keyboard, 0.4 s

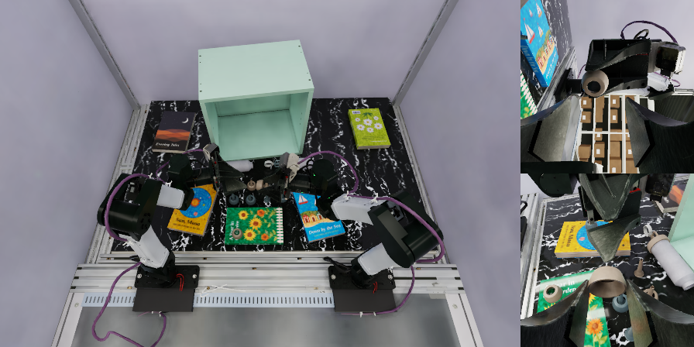R -12 784 418, -98 5 19, 19 6 98, 37. L -79 782 435, 98 2 20, 1 -100 3, 57. Camera 957, -2 86 51, 100 2 0

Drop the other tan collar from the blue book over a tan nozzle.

R> r1 x13
